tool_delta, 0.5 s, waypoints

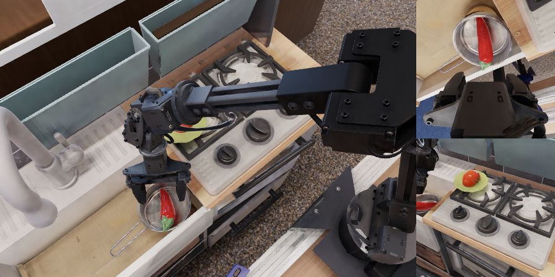R -71 503 157, 5 91 -42, 100 -1 9, 54. Camera 550, 0 89 45, 100 -1 0

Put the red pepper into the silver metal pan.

R499500488501502499502
